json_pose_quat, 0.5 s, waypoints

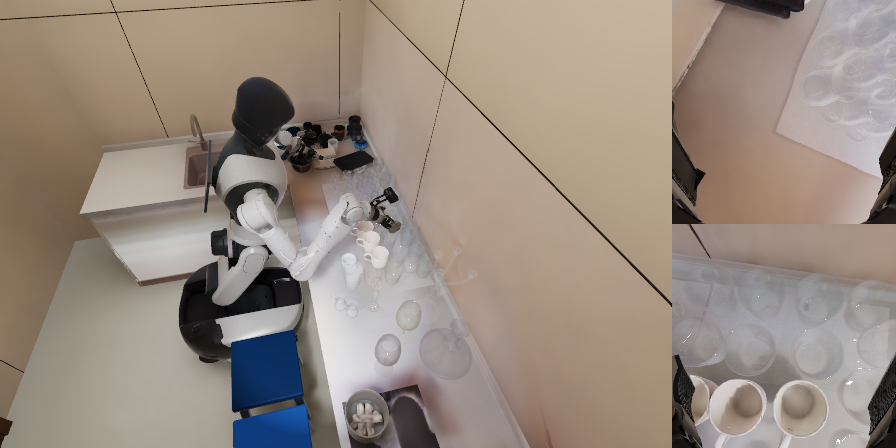R 558 -242 268, 82 12 -56, 16 -99 1, 121. L 343 427 150, 76 1 -64, 36 -83 42, 121. Camera 95 -1186 1348, 15 66 -74, 98 -22 0
{"right": {"position": [0.558, -0.242, 0.268], "rotation": [0.032, -0.880, -0.074, -0.467], "gripper": 0.121}, "left": {"position": [0.343, 0.427, 0.150], "rotation": [0.119, 0.867, 0.266, 0.404], "gripper": 0.121}}

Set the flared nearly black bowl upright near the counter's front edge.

{"left": {"position": [0.299, 0.486, 0.146], "rotation": [0.113, 0.841, 0.387, 0.361], "gripper": 0.105}}
